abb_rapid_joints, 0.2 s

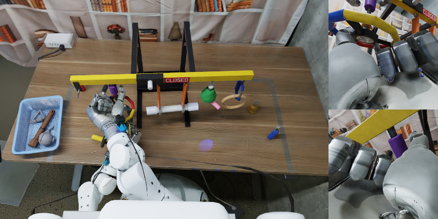R joints -53 9 -61 -116 124 53 -17, 489 189 310, 93 -13 34, -22 -94 25, 49, tips -60 -131 238, -58 -190 236, -27 -142 137, -6 -144 132, 16 -145 128. L joints 77 1 -8 -87 -104 49 -27, 460 187 197, 52 25 82, 47 -88 -3, 47, tips -53 141 228, -52 201 229, -21 153 128, -1 156 123, 20 157 118. Camera 0 -1 1015, 50 1 -87, 2 -100 0
T_ROB_R: MoveAbsJ [-53.3,8.6,-61.2,-116.1,124.1,52.7,-16.8], vmax, fine, tool0;
T_ROB_R: g_MoveTo 48.9;
T_ROB_R: Set_thumb [-60.0,-131.1,237.6];
T_ROB_R: Set_index [-58.1,-189.7,236.3];
T_ROB_R: Set_middle [-26.7,-142.1,136.7];
T_ROB_R: Set_ring [-5.8,-143.6,132.1];
T_ROB_R: Set_little [16.0,-145.0,128.4];
T_ROB_L: MoveAbsJ [77.1,0.5,-7.9,-87.3,-104.4,48.8,-27.2], vmax, fine, tool0;
T_ROB_L: g_MoveTo 47.1;
T_ROB_L: Set_thumb [-52.6,141.1,228.2];
T_ROB_L: Set_index [-52.4,200.6,228.8];
T_ROB_L: Set_middle [-21.3,152.9,127.6];
T_ROB_L: Set_ring [-0.7,156.2,123.3];
T_ROB_L: Set_little [20.2,157.2,118.3];

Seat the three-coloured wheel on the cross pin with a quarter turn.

T_ROB_R: MoveAbsJ [-51.9,7.5,-62.0,-116.2,125.9,54.3,-15.9], vmax, fine, tool0;
T_ROB_R: g_MoveTo 48.1;
T_ROB_R: Set_thumb [-60.1,-131.0,237.6];
T_ROB_L: MoveAbsJ [75.6,-0.2,-7.6,-86.2,-104.8,48.3,-26.7], vmax, fine, tool0;
T_ROB_L: g_MoveTo 28.0;
T_ROB_L: Set_index [-52.3,200.4,228.8];
T_ROB_L: Set_middle [-21.3,153.0,127.5];
T_ROB_L: Set_little [20.1,157.3,118.2];
